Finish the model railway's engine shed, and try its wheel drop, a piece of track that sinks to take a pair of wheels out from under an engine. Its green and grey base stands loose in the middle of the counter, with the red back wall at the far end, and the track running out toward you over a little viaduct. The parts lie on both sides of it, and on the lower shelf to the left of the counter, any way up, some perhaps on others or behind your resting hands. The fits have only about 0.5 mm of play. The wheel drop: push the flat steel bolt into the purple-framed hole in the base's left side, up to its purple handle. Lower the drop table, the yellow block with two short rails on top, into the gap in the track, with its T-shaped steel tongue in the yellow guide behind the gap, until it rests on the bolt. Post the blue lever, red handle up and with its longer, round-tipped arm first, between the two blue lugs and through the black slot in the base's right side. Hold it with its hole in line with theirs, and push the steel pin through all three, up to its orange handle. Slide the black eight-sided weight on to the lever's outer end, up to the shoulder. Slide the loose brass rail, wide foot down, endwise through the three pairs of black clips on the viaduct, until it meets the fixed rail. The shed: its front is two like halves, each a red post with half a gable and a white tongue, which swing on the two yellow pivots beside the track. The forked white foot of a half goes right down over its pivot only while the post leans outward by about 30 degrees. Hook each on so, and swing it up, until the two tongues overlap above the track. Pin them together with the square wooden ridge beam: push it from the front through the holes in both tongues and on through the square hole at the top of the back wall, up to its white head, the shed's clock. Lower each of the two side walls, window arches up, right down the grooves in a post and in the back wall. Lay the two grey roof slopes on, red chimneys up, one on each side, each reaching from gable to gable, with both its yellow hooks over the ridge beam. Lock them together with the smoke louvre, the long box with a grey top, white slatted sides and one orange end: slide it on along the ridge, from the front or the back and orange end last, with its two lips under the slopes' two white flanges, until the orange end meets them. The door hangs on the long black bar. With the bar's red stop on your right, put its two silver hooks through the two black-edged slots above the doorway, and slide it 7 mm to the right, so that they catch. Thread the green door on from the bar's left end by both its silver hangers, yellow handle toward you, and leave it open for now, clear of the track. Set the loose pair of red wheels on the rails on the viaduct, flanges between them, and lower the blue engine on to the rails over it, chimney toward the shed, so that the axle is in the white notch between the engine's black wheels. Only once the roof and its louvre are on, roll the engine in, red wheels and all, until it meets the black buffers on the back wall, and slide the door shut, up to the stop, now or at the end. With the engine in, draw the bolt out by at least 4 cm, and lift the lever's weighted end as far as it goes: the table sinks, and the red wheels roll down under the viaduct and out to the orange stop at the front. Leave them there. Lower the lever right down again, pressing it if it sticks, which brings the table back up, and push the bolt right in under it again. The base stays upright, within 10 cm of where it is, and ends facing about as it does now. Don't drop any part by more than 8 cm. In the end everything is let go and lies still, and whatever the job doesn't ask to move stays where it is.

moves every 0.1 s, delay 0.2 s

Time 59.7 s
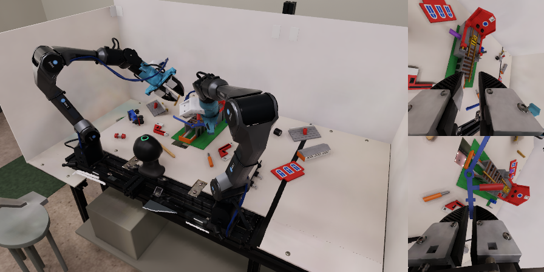C535 R507641472508584554493446584009 L476633507571569517571432480029

R490475512509477487492 L504482462476502494500
R490475511509478487492 L503481462477503494500
R491476511508480488492 L503481465478503494500
R492479509507484491492 L501483474484503496500
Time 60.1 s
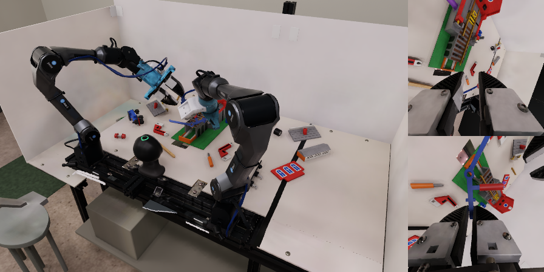C535 R505637475506580560465446576009 L477630495575567498567425500029

R492480507507487493492 L501484478487503496500
R492481506507488494492 L500485480489503497500
R493482506506489494492 L500486482490503497500
R493483506506490495492 L499487484491503497500
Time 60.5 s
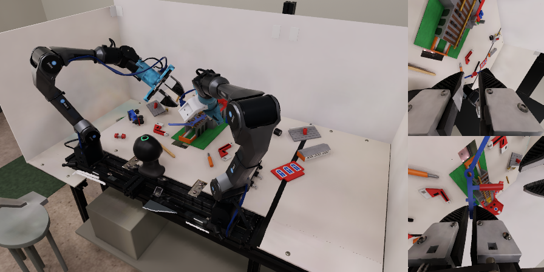C535 R504634476505577563448448568009 L478627487577563485564424513029

R493483505505492496492 L499488487492502498500
R494485505505494498492 L499490490494502498500
R493483505506493497492 L499492493497502499500
R493482505506490495492 L499493496
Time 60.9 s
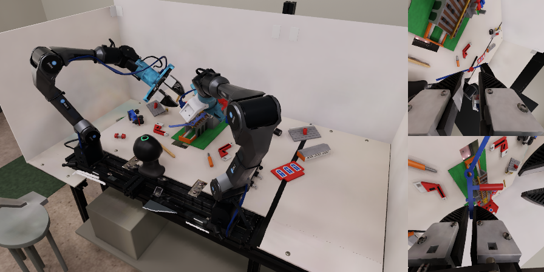C535 R504632477504576565439450561009 L479625483578559478563425520029

R493480506507488493492 L499494497
R493481506506489493492 L499494497
R494484505505493497492 L499494497
R494486503505496499492 L499495498
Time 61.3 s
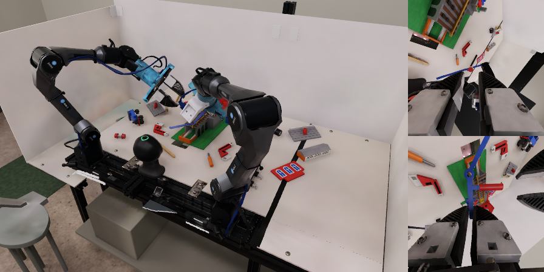C535 R503630478503574568430454554009 L479624482578558477563425522029

R495488503504497500492 L499496499
R495488502504498501492 L499497500
R495489502503498502492
R496490502503499502492
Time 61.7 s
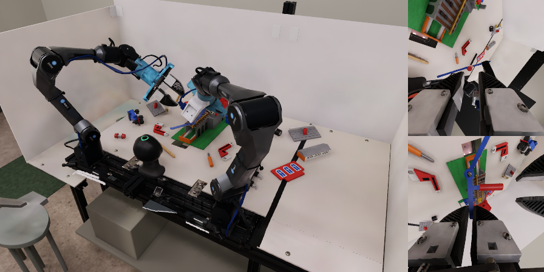C535 R503629479503572569426455550009 L479623481578558475563425521029

R497493501
R498498500
hold
hold
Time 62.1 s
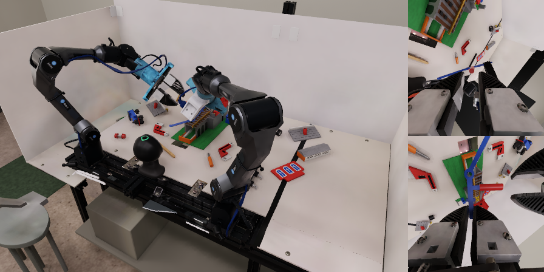C535 R502627480501570571426453548009 L479623481578558475562425521029

hold
hold
L506505496
L511508494
L513511492500501500500
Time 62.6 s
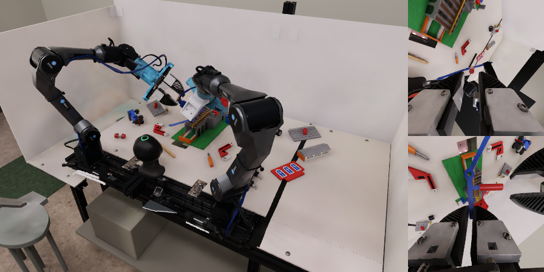C535 R502626480501570571426453548009 L479623481578558475562425521029

L514513495
L512514497
L510514498
L509514498
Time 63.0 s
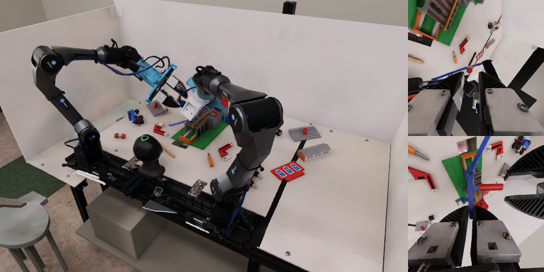C535 R502626480501570571426453548009 L482623479578557475562424519029

L509514498
L509514498
L508513499
L506512500
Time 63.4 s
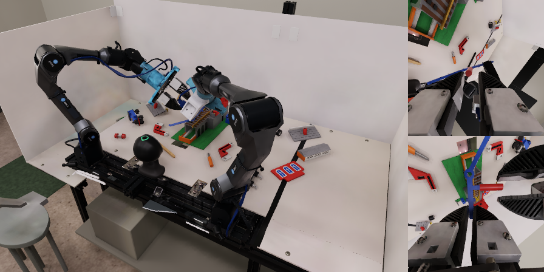C535 R502626480501570571426453548009 L484625478578557474562424520029

L503510500
L502510500
L502510500
L502509500
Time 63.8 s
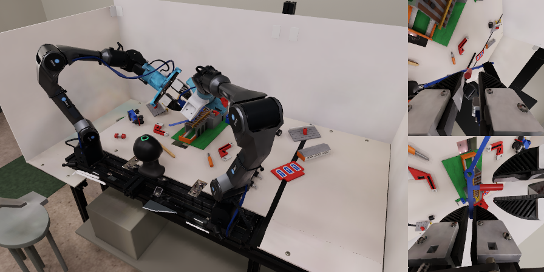C535 R502626480501570571426453548009 L486626478578557475562424520029

L501507500
L501504500
L500502500
hold
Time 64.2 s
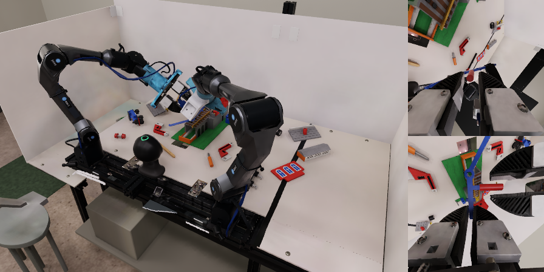C535 R502626480501570571426453548009 L486628478578558475562425520029

hold
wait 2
L500500500500501500472
L500500500500501500472
L500500500500500500486
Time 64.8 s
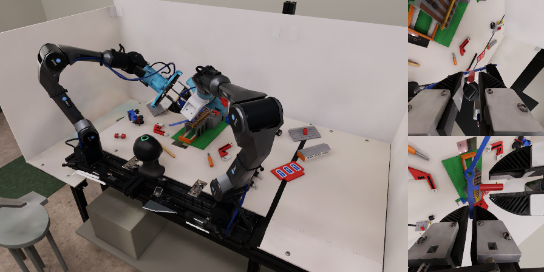C535 R502626480501570571426453548009 L486628477578558475563425520022

L500500500500500500488
L500500500500500500489
L500500500500500500489
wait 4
R500499500500500500514
R500500500500500500513
R500500500500500500510
